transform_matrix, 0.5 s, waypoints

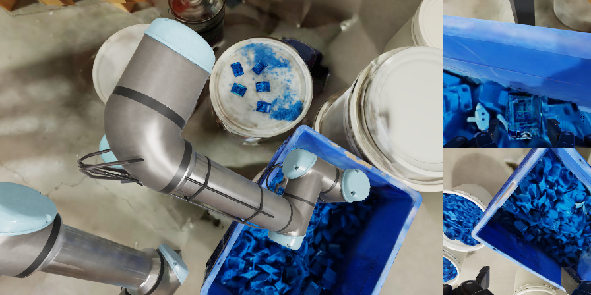R 374 -277 930, 49 1 -87, -3 100 0, 87. L 484 65 562, -35 -2 -93, 37 92 -16, 64. Camera 283 71 1434, 2 19 -98, 100 -8 0
right matrix: -0.872 -0.032 0.489 0.374 -0.029 0.999 0.014 -0.277 -0.489 -0.002 -0.872 0.930; gripper: 0.087
left matrix: -0.860 0.368 -0.354 0.484 0.401 0.916 -0.023 0.065 0.316 -0.162 -0.935 0.562; gripper: 0.064

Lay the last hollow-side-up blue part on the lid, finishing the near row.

left matrix: -0.858 0.367 -0.358 0.472 0.400 0.916 -0.021 0.064 0.321 -0.162 -0.933 0.533; gripper: 0.063
